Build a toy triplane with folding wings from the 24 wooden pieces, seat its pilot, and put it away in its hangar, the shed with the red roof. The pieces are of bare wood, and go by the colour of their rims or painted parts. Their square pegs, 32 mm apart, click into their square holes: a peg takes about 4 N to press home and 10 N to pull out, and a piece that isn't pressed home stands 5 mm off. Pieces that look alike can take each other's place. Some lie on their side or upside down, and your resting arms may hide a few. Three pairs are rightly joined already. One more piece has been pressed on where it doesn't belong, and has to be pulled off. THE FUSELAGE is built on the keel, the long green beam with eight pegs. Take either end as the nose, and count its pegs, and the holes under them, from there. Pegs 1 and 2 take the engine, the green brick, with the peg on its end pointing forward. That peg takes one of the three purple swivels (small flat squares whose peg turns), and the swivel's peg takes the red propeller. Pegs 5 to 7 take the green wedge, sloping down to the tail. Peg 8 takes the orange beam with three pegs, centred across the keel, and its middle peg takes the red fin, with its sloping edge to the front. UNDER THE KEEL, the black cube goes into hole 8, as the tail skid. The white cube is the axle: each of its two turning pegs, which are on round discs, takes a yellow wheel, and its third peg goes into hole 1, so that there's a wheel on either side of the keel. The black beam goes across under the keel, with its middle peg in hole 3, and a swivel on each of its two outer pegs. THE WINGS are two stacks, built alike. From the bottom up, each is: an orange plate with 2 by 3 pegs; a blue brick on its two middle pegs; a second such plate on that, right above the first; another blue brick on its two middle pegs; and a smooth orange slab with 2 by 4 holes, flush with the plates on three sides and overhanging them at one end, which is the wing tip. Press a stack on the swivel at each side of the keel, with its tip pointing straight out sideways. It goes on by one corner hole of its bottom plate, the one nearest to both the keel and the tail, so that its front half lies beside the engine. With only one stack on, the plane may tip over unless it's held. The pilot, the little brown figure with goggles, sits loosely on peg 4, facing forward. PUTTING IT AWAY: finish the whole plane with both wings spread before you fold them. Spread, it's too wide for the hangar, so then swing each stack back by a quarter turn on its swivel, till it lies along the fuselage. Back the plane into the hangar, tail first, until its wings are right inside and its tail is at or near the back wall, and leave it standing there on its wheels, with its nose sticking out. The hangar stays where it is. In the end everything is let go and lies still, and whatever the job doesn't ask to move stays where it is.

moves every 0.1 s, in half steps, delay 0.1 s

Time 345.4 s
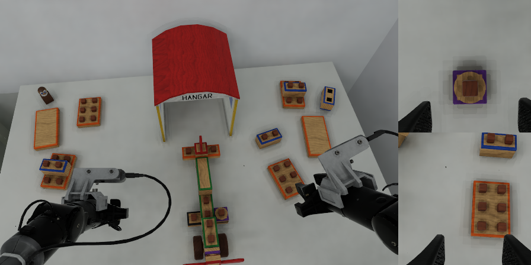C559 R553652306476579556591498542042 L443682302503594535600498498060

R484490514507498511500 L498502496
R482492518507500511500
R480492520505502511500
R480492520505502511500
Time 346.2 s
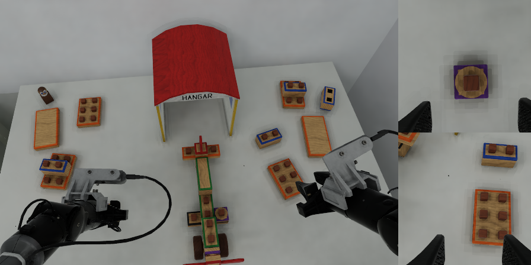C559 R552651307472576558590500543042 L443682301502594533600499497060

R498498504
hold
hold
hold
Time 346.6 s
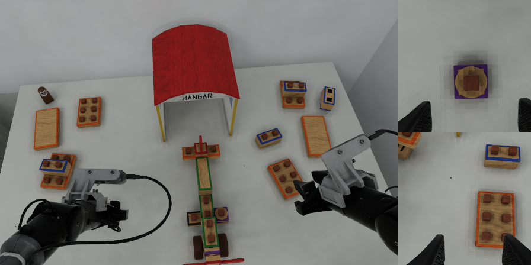C559 R552651307472576558590501543042 L443682301502594533600499497060

L499520506
L499534512
L498534516
L497532514
L497528512
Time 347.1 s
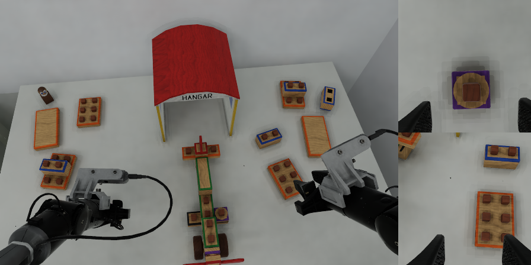C559 R552651307472576558590501543042 L443686303502595532600499497060

L497526508
L497522506502502500500
L498520504
L498514502
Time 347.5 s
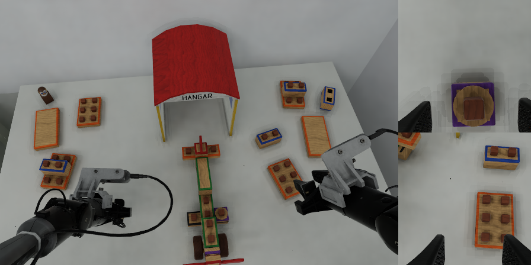C559 R552651307472576559590501543042 L443690305502595532600499496060

L498512500
L498514500
L498514502
L498510500
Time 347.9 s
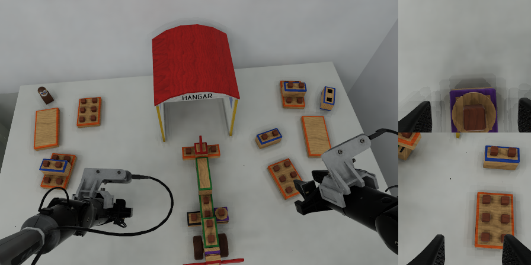C559 R552651307472576559590501543042 L443692305502595532600499495060

L498504498
hold
L498500498
L498500496
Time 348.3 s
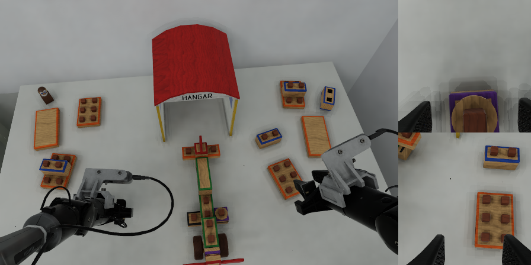C559 R552651307472576559590501543042 L443693306502595532600499494060

L498500498
L498500498
hold
hold
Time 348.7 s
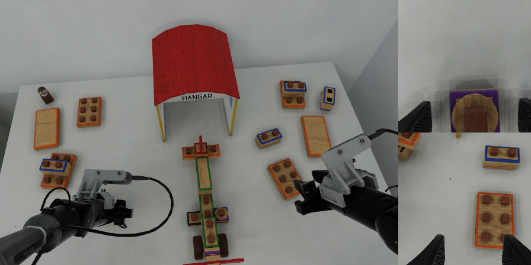C559 R552651307472576559590501543042 L443694305502595533600499495060

L498498500502498500460
L500498500502498500460
L500498500502500500460
L502498502502500500470
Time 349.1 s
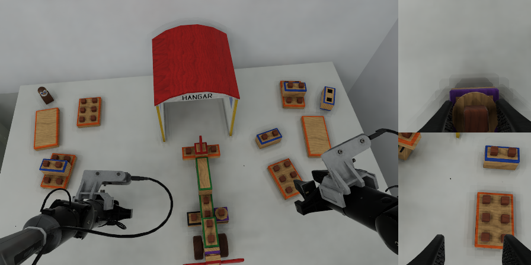C559 R552651307472576559590501543042 L442694305502594533600499496030

L502498500500502500470
L502498500500500500470
hold
hold
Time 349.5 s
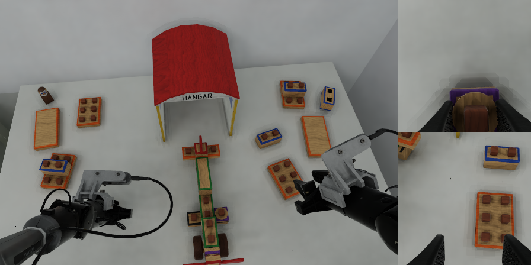C559 R552651307472576559590501543042 L442694305502594533600499497030

hold
hold
hold
hold
